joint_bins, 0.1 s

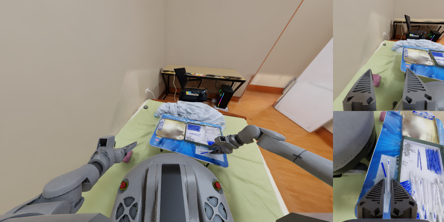R joints -64 -66 -10 -102 -4 -12 58, 381 -326 20, 16 32 -93, 99 -11 13, 24. L joints 106 0 -13 -167 -7 61 -7, 338 271 208, 77 -1 -64, -1 -100 0, 119. Base. Camera 43 24 730, 75 0 -66, 0 -100 1

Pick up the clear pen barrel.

128 128 128 128 128 128 128 11 128 128 128 128 128 128 128 253 128 128 128
